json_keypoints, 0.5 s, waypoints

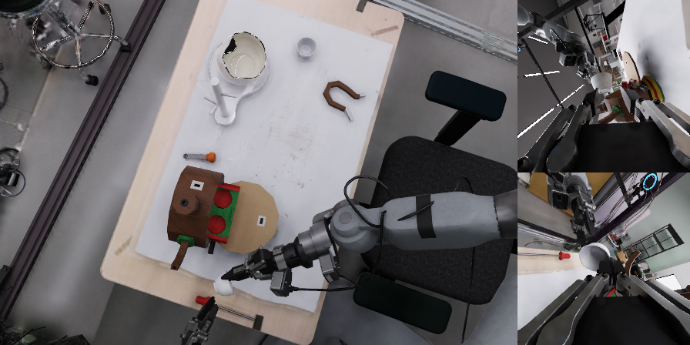R 379 -102 185, 51 82 -27, 62 -14 77, 5. L 364 -32 150, 16 -99 4, 31 1 -95, 40. Camera 399 -233 1037, 8 -11 -99, -78 -62 1
{"right": {"points": [318.1, -199.5, 217.1, 371.7, -99.9, 175.2, 387.2, -103.2, 194.4]}, "left": {"points": [344.0, 86.6, 145.2, 373.0, -31.3, 121.6, 354.6, -31.9, 178.7]}}

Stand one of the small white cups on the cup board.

{"right": {"points": [330.8, -209.2, 221.8, 377.5, -107.5, 177.3, 388.7, -107.4, 193.8]}, "left": {"points": [349.6, 65.4, 135.8, 371.3, -52.0, 120.1, 361.2, -54.4, 137.2]}}
